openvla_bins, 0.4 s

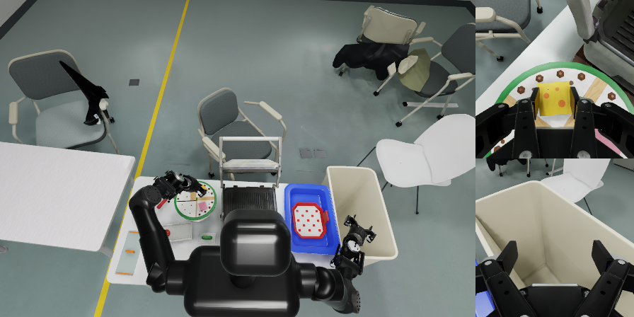R 636 320 1332, 58 -32 75, 75 56 -34, 87. L -187 158 1379, 33 25 91, 63 66 -41, 40. Camera 1423, 2 -55 -84

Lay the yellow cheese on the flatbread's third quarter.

128 128 128 128 128 128 255 128 132 134 128 128 128 0
